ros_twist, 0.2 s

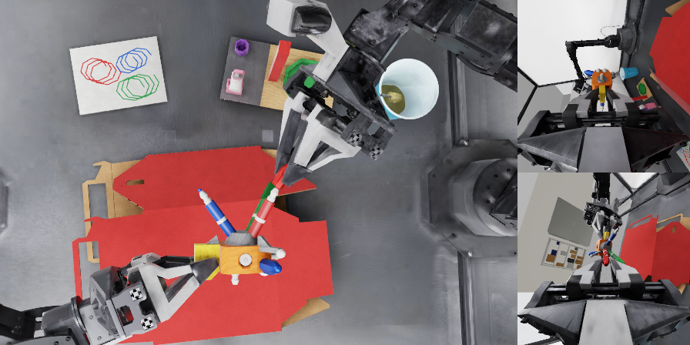R 32 -76 332, -78 56 -29, 51 28 -81, 14. L -71 12 301, 34 -93 -11, 7 14 -99, 12. Camera 1 -9 867, 6 -7 -100, -2 -100 7

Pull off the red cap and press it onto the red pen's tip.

right_twist: {linear: {x: -0.010, y: 0.010, z: -0.006}, angular: {x: 0.00, y: 0.00, z: 0.00}}
right_gripper: {position: 0.000}
left_twist: {linear: {x: 0.001, y: 0.003, z: 0.001}, angular: {x: 0.00, y: 0.00, z: 0.00}}
left_gripper: {position: 0.000}
